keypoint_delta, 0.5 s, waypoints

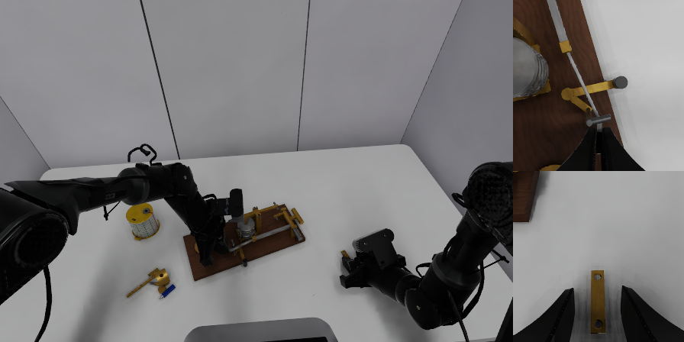R 212 609 352, -26 64 72, 94 0 33, 32. L -82 575 362, 35 94 -4, 6 -6 -100, 3. Camera 635, -1 69 73, 100 1 0

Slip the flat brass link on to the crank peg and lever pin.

R497514507497498500505497504 L500500500500501505500500496
